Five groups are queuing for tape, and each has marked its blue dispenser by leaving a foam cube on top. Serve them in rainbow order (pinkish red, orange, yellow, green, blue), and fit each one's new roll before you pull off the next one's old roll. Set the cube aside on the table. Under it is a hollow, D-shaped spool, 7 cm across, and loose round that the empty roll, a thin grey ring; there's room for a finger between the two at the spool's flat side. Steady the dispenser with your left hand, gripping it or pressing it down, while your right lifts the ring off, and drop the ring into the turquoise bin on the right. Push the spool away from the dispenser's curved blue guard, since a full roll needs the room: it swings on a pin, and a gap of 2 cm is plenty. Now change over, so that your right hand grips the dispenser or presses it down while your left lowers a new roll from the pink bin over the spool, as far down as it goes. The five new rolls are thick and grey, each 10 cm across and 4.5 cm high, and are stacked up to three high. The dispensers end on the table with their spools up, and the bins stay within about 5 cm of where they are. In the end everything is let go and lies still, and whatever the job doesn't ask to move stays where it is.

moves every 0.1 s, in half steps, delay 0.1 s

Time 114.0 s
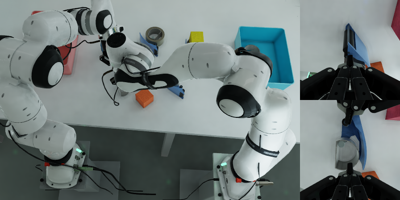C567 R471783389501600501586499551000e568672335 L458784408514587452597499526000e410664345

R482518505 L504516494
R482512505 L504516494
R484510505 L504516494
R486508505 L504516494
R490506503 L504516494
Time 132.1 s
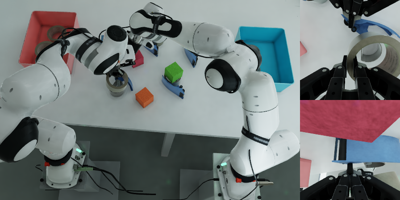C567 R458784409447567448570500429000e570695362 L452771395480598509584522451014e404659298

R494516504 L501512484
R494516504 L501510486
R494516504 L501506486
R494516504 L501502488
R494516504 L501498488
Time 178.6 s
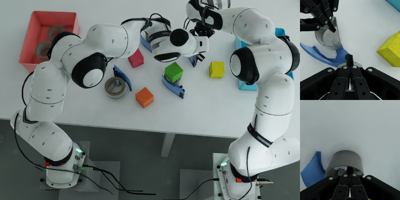C567 R565794455501597475600502509000e592685363 L558784434537586535570499428000e440685361

R509440481 L485488491
R505436482 L479460485
R503458478 L455444483498498506500
R503480480496500496500 L428428479496498506500
R501498482494500496500 L404414476496498506500
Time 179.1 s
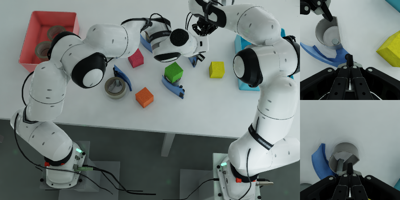C567 R566783455501598478600501509000e592680359 L558784433537586535570499428000e439684361

R501508482494500496500 L380412474495498508514
R501510482494500496500 L364420471497500510507
R501510482494500496500 L358430467497500510506
R499510486 L381446466497502510494
R497498490504502498500 L383452466497502508506
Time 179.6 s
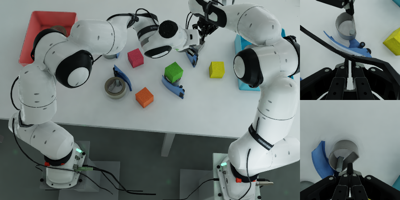C567 R566783454501597477600501510000e592680358 L543775434535587534572498430007e430675356

R498486494514506497500 L383456466497502508506
R498474496522510499500 L375456466499502508507
R499472492520510499500 L392458469501502508500
R499468484524512498500 L388458469500502506507
R499468480528514498500 L386458468500502506506
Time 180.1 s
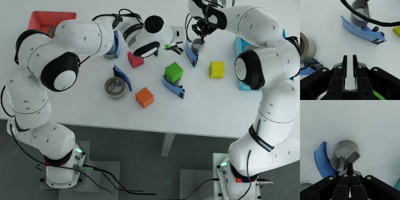C567 R565781454501599483600500508000e592676355 L528772433532589531572498431014e422668349

R497470478532516498500 L376460468500502506506
R499474478526514496500 L392462471502502506500
R500476474526514496500 L390464469502502506507
R500476474530514496500 L388464467502502506507
R498476476534514496500 L378466468500502506507
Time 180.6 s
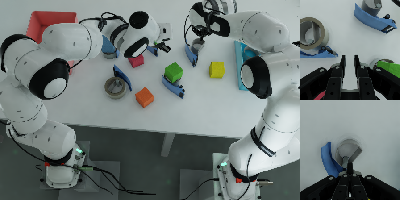C567 R563777451499600498600501501000e593669344 L513769432531590529573497431023e417663340

R502480476528512494500 L392468469503502508500
R500478472528512494500 L386470470503502508507
R498478474530512496500 L383470466501500508507
R496478474534514496500 L373470464499502508506
R498482476528510496500 L389472465501502508500
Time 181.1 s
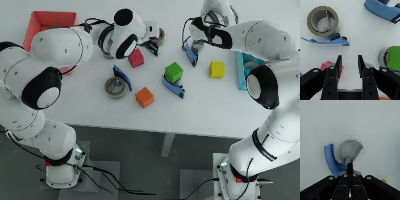C567 R562775448500599514600501494000e594663335 L499767432530591528573497432034e413660332

R496480472530512496500 L389472463501502508506
R494480472532512498500 L389472461498502506506
R492480472534514498500 L381474460498502506506
R492482472528510498500 L399474463
R490482473528510500500 L399474459500502504500
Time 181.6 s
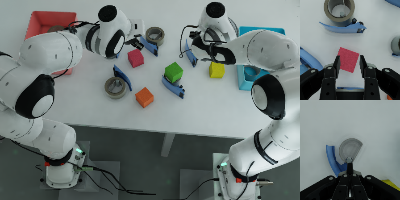C567 R561774444503595531599501487000e595660326 L482766432526593527574499432040e410658324

R488480473530510500500 L397474457498502504500
R486482473534512500500 L387474457
R486484475528510502500 L405474458
R482486471528508502500 L403474456498502502500
R482486473528508502500 L403476454
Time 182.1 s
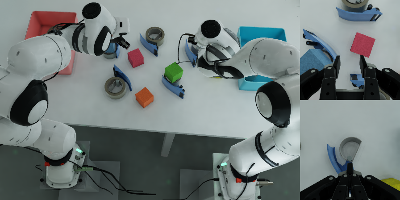C567 R560774440507589546598503480000e596658321 L466764432524594526574500433040e406658317

R480488471532510504500 L393476455498502502500
R484488477526508504500 L409478458
R489492479526510504500 L409478456498502500500
R491494483530510502500 L407478454
R489500481532512502500 L397478455498504500500
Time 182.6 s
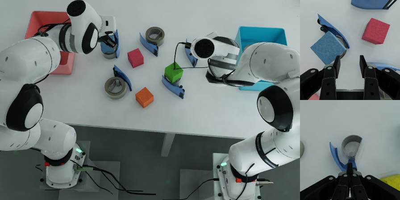C567 R557775436510580559597506475000e596657318 L451764432521595525575501434040e403657312

R493498484526510502500 L415480456
R495502492522508503500 L415480456498504500500
R498506498522506501500 L413480454
R498514502522506501500 L403480454498504500500
R496514502518504501500 L419482455
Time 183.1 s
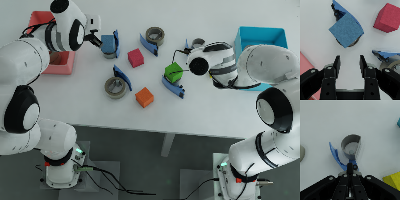C567 R556777433513571569595510471000e595657318 L435763431520595522576500435040e401658309

R490512505512502501500 L417482455500504502500
R489506509506500502500 L415482454
R489502511 L405484454500504504500
R489502511 L421484455500506504500
R489502511 L421484455500506504500
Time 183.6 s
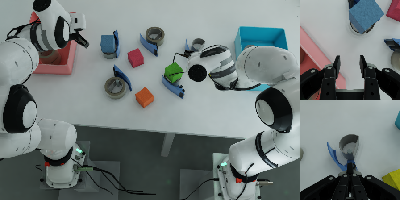C567 R557779432515568571595511470000e595657318 L419763431519596521577499436040e399658306

R489502511 L419484455500506504500
R491502511 L409486454498506502500
R495500512 L425484455500506502500
R497498510 L425484457500506502500
R499500508 L425484461500506502500
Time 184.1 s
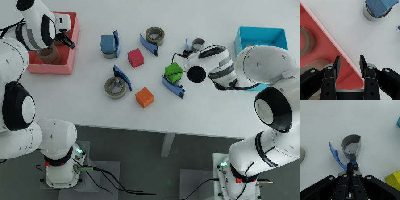C567 R556779433514567573595512470000e594658319 L403764430516597519577500437040e398658306

L417484461500506502500
L433482464500506500500
L436488466498506500500
L440494468498508502500
L442498472498508502500
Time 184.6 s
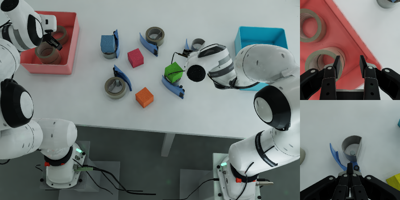C567 R556779434514567573595512470000e594658320 L389764428515597519578500437040e397658306

L448502475498508500500
L460502479498506500500
L475508482498506500500
L489512483498508500500
L495514484500508500500
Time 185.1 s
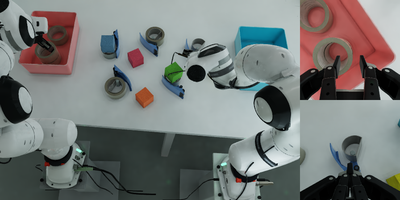C567 R556779434514567573595512470000e594658320 L380766426514598517578500438040e396658307

L497514486500508500500
L497512488502508500500
L497512488504506500500
L497512488504506500500
L499508486504506500500
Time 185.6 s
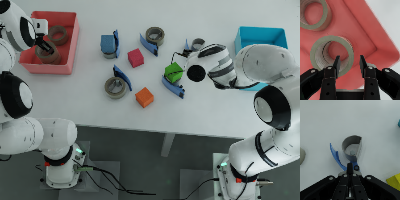C567 R556779434514567573595512470000e594658320 L379770426513598516578500437040e396658310

L503504486504506498500
L505498484504506498500
L505496484506506498500
L505494486506506498500
L507494486506506498500
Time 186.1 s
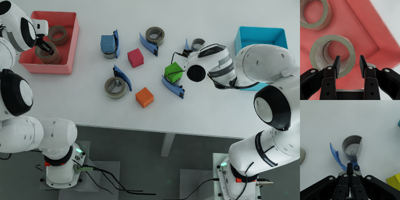C567 R555779434514567573595513471000e594658320 L378772426513598515578500437040e396658311

L507494484504506498500
L509492485504504498500
L509488489
L511486491
L510488495
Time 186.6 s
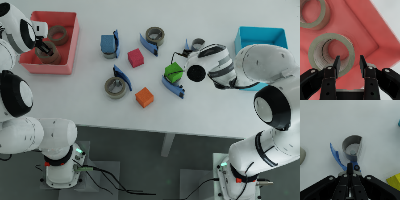C567 R555779434514567573595513471000e594658320 L378772425513598516576500435040e396658310

L506494496
hold
hold
L500504502
L500502504
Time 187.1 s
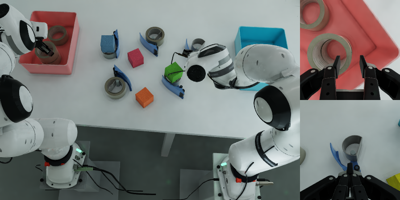C567 R555779434514567573595513471000e594658320 L379770424514597517576501435040e396658307

L498502504
L498502504
L498502504
L498502504
L498502504
L498502504
R502512498 L498516504500500498500
R502528498 L498530504502500496500
R502534498 L496544504
R502540500 L494554502504500498500
R500542504 L494558502506500498500
R500542506 L496556502506500496500
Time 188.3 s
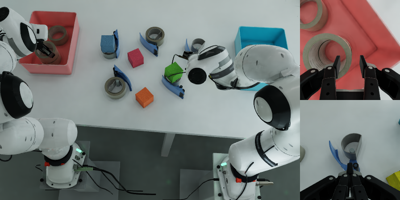C567 R556781433513567573595513472000e594658320 L379775424516597518576500435040e396658310

R501536508 L500540502
R499528510 L502526504
R499522512 L504512506504500500460
R497518512 L504508506504500500460
R497516512 L504506504502500500461
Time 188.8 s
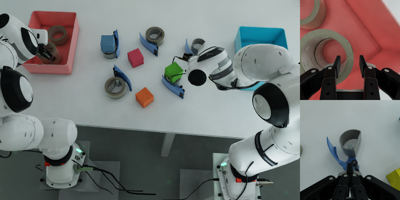C567 R556784432512567573595513471000e594659322 L378780424518596520576499435031e395658313

R497518512 L504508502502502500477
R495516512 L504506502502502502486
R493516511 L504506502502502502486
R492516507 L504506502502502502486
R492516503 L504508500
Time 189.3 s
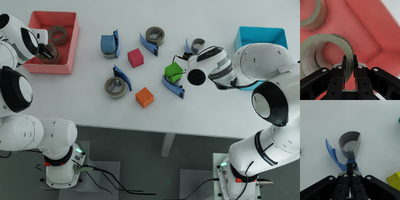C567 R556784434514566573595513471000e594659323 L378780424518596521576500435014e395658313

R494516496 L502508498
R496516494 L502506496
R495516492 L502506496
R495516492 L502482496
R495516492 L502458496
R495516492 L504428496498500500490
R495516492 L508400495
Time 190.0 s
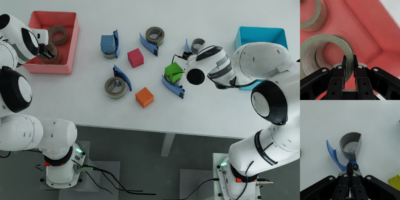C567 R556784434514566574595513471000e593659324 L379780425518596521576500435014e395658312

R495516492 L508390495
R495516492 L526390496498496500490
R495516492 L544398493496494500490
R495516492 L558404494496494500490
R495516492 L542424493496494502490
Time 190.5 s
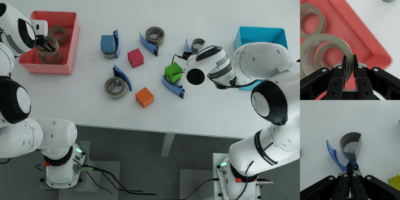C567 R556784434514566574595513471000e593659324 L385767427521596521575498434014e395658306

R495516492 L548436495496494502490
R495516492 L558444494494494502490
R495516492 L574446497494494502490
R495516492 L562450496496494502490
R495516492 L566452498496494502490
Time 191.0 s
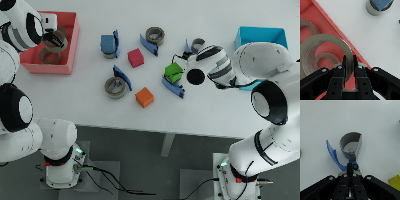C567 R556784434514566574595513471000e593659324 L397760428521596520575497434014e397658303

R495516492 L570454497496494500490
R495516492 L580452499496494500490
R495516492 L564456498496494500490
R495516492 L568456499496494498490
R495516492 L574460501496492498490
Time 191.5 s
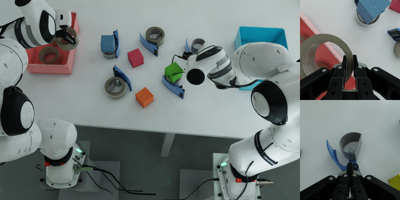C567 R556784434514566574595513471000e593659324 L411758429521596519575497434014e398658303

R495516492 L586460502496492496490
R495516492 L570464501496492498490
R495516492 L573468505496494498490
R495516492 L577470509494492496490
R495516492 L587472514494492496490
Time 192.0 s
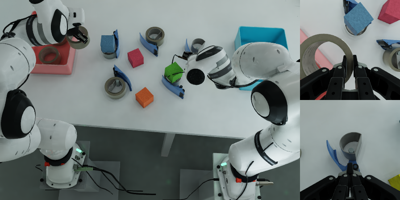C567 R556784434514566574595513471000e593659324 L425755430522596519575496435014e399658303

R495514492 L571476513494492498490
R495516492 L575480517494494498490
R495516492 L579482519494494496490
R495516492 L590482520494492496490
R495514492 L573482519494492498490
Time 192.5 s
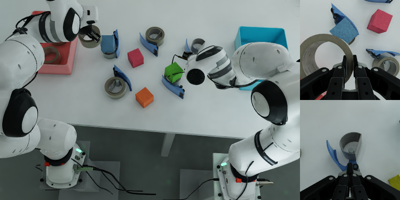C567 R556784434514566574595513471000e593659324 L439753430523596518576493435014e400658307

R495516492 L578482521496492498490
R495516492 L582482523496492498490
R495516492 L592482524496492496490
R495516492 L574484523498492496490
R495516492 L578486525498492496490
